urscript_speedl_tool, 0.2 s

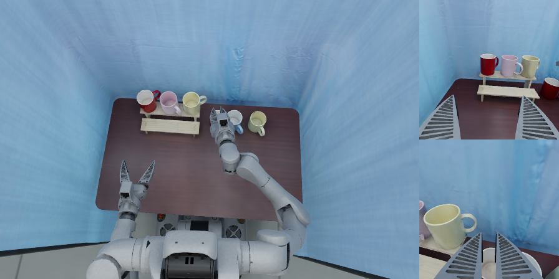R 46 1209 532, -13 52 85, 99 -2 16, 24. L -294 1189 276, 2 38 93, 100 -3 -1, 119. Camera 1412, 1 95 31, 100 -1 0

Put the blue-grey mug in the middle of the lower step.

speedl(in_tool([-0.027, 0.078, 0.011, -0.13, 0.03, 0.09]), a=5) # right
rq_move(200) # right
speedl(in_tool([0.000, 0.000, 0.000, 0.00, 0.00, 0.00]), a=5) # left
rq_move(3) # left
